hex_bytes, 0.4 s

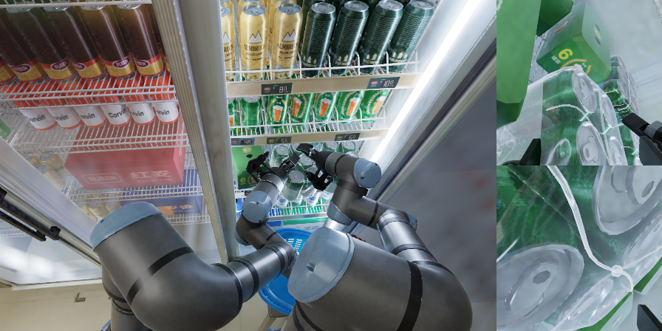R 218 762 622, -35 60 72, -72 -66 20, 88. L 139 749 574, 39 41 82, 59 -80 13, 88. Camera 890, 0 80 60, 100 0 0

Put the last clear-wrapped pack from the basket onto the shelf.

7DF7FB8407DC7F97F301481C7F583B80882E7F4000
